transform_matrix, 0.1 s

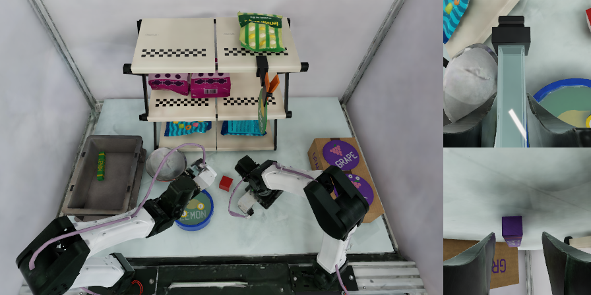R 318 -191 24, 29 -29 -91, 73 68 2, 53. L 298 118 102, 85 -25 -47, -49 -70 -52, 28. Camera -129 18 925, 56 -2 -83, -2 -100 1
right matrix: -0.617 0.733 0.286 0.318 0.675 0.680 -0.286 -0.191 -0.404 0.016 -0.914 0.024; gripper: 0.053
left matrix: 0.202 -0.491 0.848 0.298 -0.669 -0.701 -0.247 0.118 0.716 -0.517 -0.470 0.102; gripper: 0.028

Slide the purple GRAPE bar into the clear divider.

right matrix: -0.624 0.734 0.269 0.317 0.668 0.680 -0.304 -0.199 -0.406 -0.010 -0.914 0.012; gripper: 0.014
left matrix: 0.203 -0.491 0.847 0.298 -0.670 -0.701 -0.245 0.118 0.714 -0.518 -0.471 0.102; gripper: 0.000
